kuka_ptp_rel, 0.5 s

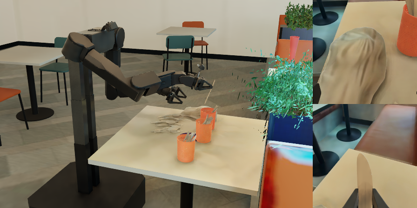R joints -58 -3 72 -65 -52 -39 21, 628 140 252, 87 38 -32, 40 -92 -1, 14. L joints -4 -6 2 104 4 1 -32, 440 251 117, 92 5 -38, 4 -100 -2, 99. Camera 1003 -1722 833, -33 88 -34, 94 35 0

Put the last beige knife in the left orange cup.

R: PTP_REL {A1 4.46, A2 -2.18, A3 0.10, A4 8.24, A5 0.18, A6 4.73, A7 -8.52}
R: GRIP(7.7)
